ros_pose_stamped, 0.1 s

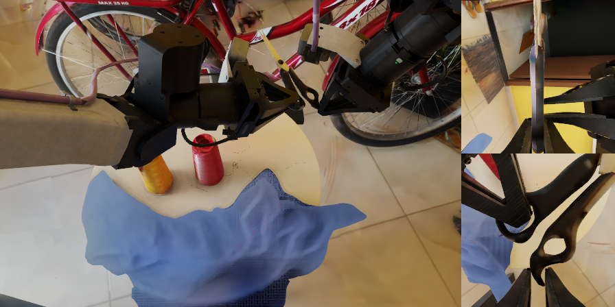R 377 -104 174, 2 47 -88, 96 -27 -12, 10. L 377 -46 181, 36 -89 -28, -2 -30 95, 8. Camera 45 -7 565, 52 8 -85, 9 -99 -4
right_pose: {position: {x: 0.3769, y: -0.1038, z: 0.1741}, orientation: {x: -0.781, y: -0.575, z: -0.154, w: 0.190}}
right_gripper: {position: 0.0103}
left_pose: {position: {x: 0.3771, y: -0.0456, z: 0.1809}, orientation: {x: 0.793, y: 0.101, z: 0.153, w: 0.581}}
left_gripper: {position: 0.0077}

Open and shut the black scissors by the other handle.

right_pose: {position: {x: 0.3758, y: -0.1010, z: 0.1750}, orientation: {x: -0.777, y: -0.578, z: -0.157, w: 0.196}}
right_gripper: {position: 0.0000}
left_pose: {position: {x: 0.3791, y: -0.0494, z: 0.1804}, orientation: {x: 0.782, y: 0.144, z: 0.205, w: 0.571}}
left_gripper: {position: 0.0000}
